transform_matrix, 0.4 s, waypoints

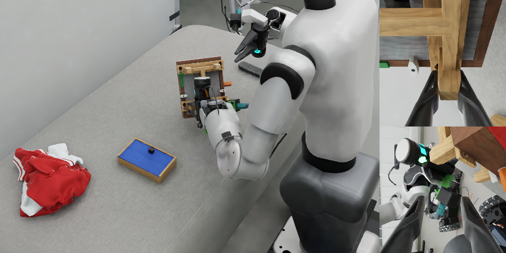R 228 -122 190, 24 92 -31, 12 -34 -93, 29. L 277 26 92, 72 -48 -49, -34 37 -87, 14. Camera -232 934 895, 38 -67 -64, -87 -50 1
right matrix: 0.964 0.121 0.237 0.228 -0.184 -0.341 0.922 -0.122 0.193 -0.932 -0.306 0.190; gripper: 0.029
left matrix: -0.599 -0.343 0.724 0.277 -0.795 0.365 -0.484 0.026 -0.098 -0.865 -0.491 0.092; gripper: 0.014

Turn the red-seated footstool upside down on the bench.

right matrix: 0.883 0.419 0.211 0.232 0.156 -0.687 0.710 -0.129 0.442 -0.594 -0.672 0.165; gripper: 0.030
left matrix: -0.626 -0.554 0.550 0.262 -0.751 0.617 -0.234 0.044 -0.210 -0.559 -0.802 0.088; gripper: 0.000
